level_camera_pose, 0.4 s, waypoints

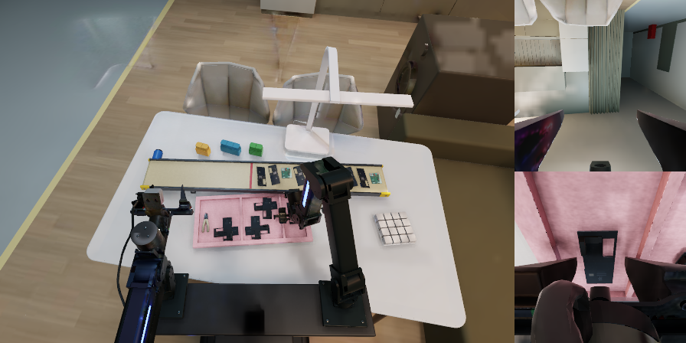R 151 1057 478, -3 90 44, -100 0 -6, 52. L -261 717 408, 0 4 100, -100 1 0, 84. Camera 1073, 0 84 55, 100 0 0
R538764369497590544400500494052 L435679352500504600400501500084

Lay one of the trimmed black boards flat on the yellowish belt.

R538765368497591542400500493021
